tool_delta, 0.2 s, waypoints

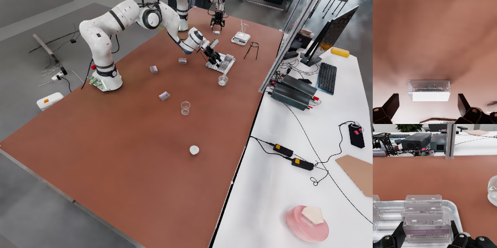R 340 821 1233, 74 52 -42, -49 -2 -87, 67. L 379 831 1849, -6 72 -69, 100 0 -9, 89. Camera 860, 6 81 59, 100 -7 0

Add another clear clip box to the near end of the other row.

R503496495501499501522 L501499518500500500496
